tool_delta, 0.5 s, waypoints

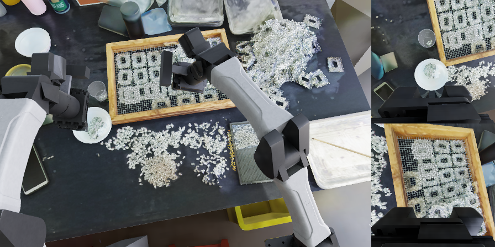R 19 714 393, -40 89 22, 4 -22 97, 28. L -293 650 221, 2 98 22, 100 0 -8, 16. Camera 763, -1 94 34, 100 1 0

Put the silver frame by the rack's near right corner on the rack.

R497496502502500501501 L500500500500500500501
